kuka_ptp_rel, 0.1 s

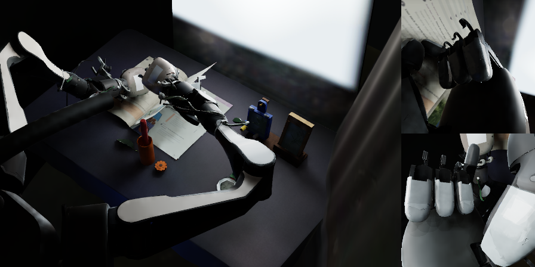R joints -15 -92 77 -55 17 -55, 471 135 181, 14 29 -95, -16 -94 -31, 42, tips 21 102 75, 23 35 83, 9 71 10, 26 66 -2, 39 65 -17. L joints 62 -66 82 153 39 -63, 516 352 14, 12 18 -98, 91 -41 4, 0, tips 37 -76 71, 36 -46 75, 25 -66 19, 40 -65 2, 52 -63 -12. Camera -208 -462 1119, 51 36 -79, 58 -82 0

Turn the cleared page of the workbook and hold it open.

R: PTP_REL {A1 0.53, A2 -0.83, A3 0.17, A4 -3.16, A5 -1.25, A6 3.35}
R: GRIP(38.7)
